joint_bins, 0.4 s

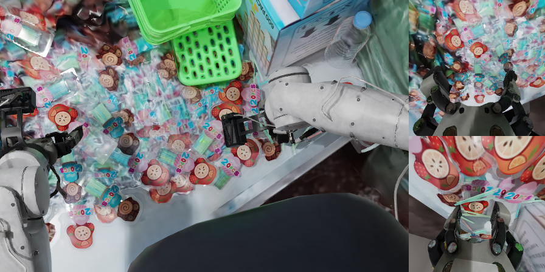R joints -27 -52 -7 -79 -47 -26 54, 380 -210 18, 4 0 -100, 99 -10 4, 69. L joints 82 -78 -84 -106 76 -1 -70, 454 246 166, 55 -9 -83, -15 -99 0, 120. Camera 181 8 1123, 19 -5 -98, -27 -96 0

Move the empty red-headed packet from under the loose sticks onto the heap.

127 127 128 131 127 128 126 148 128 128 128 128 128 128 128 255
